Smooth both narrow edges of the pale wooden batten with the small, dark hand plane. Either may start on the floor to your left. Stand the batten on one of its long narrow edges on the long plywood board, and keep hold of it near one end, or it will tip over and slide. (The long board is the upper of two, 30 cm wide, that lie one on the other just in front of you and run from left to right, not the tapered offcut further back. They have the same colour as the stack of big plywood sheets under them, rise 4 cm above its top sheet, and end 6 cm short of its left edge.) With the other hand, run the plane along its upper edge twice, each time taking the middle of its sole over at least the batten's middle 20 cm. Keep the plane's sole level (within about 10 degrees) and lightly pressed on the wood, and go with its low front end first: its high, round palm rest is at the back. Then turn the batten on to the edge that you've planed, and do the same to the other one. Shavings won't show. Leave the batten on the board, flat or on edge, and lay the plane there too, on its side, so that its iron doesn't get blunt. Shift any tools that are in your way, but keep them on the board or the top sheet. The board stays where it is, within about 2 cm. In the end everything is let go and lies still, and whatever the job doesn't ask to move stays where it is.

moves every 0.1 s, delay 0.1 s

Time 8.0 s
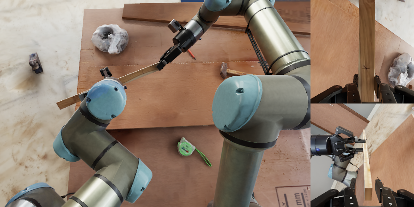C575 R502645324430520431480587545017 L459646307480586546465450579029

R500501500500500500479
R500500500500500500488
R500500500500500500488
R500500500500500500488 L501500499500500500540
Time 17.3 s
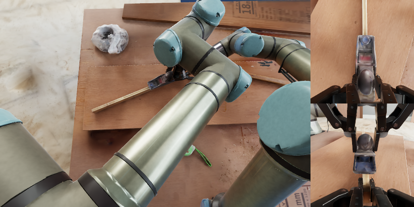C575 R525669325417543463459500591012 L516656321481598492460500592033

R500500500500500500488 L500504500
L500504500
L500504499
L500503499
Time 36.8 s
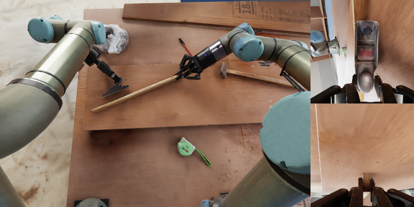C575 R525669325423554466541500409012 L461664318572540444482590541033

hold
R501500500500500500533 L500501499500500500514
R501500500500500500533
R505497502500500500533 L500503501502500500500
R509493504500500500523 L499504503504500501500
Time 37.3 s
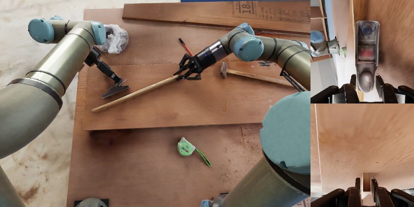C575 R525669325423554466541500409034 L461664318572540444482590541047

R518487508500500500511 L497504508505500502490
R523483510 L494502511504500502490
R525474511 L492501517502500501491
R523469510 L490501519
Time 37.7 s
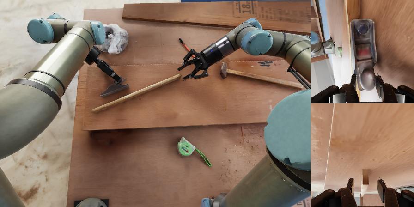C575 R533664328423553465541500409045 L460665322572544446480587545037

R519462509 L491487518
R516460508 L492473516
R510467505 L493462513
R507476503 L494459511
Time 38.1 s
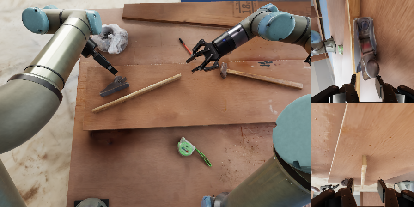C575 R538650331423554465541500409045 L457658328572544446480587545037

R503489501 L496467507
R502494501 L497475505
L498488502
L498494501
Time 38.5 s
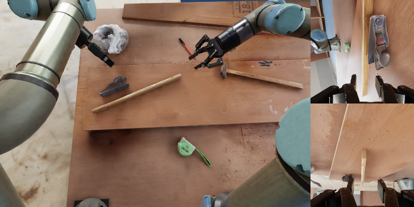C575 R539648331423554465541500409045 L456649330572544446480587545037

L499498500
L499498500
L499498500
L499498500
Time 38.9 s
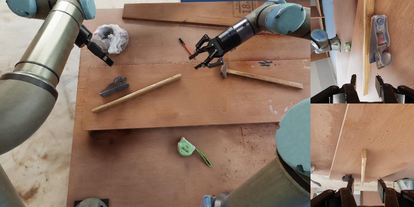C575 R539648331423554466541500409045 L456648330572544446480587545037

hold
hold
hold
hold
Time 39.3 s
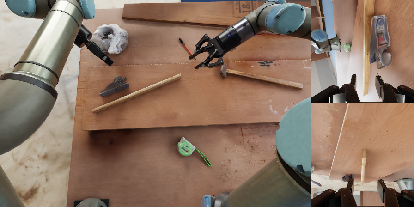C575 R539648331423554466541500409045 L456648330572544446480587545037

hold
hold
hold
hold
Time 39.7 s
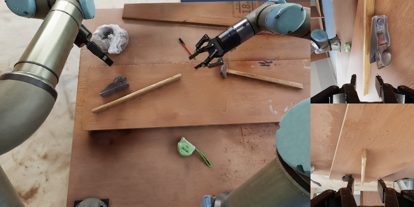C575 R539648331423554466541500409045 L456648330572544446480587545037

done
